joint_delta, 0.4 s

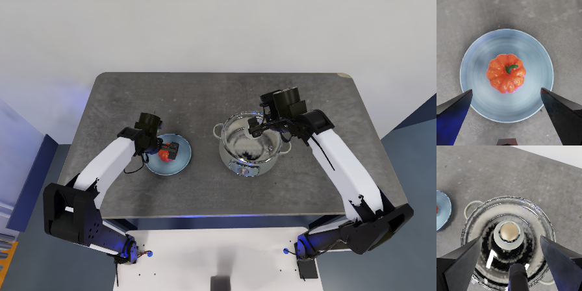R joints 24 83 87 -52 1 1, 366 -151 266, 59 24 -77, 37 -93 1, 74. L joints -16 89 66 -42 -1 0, 352 210 114, 38 -9 -92, -26 -97 -1, 88. Camera -82 18 876, 51 -3 -86, -2 -100 2

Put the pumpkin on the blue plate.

R501496519468501500501 L500500500500500500501
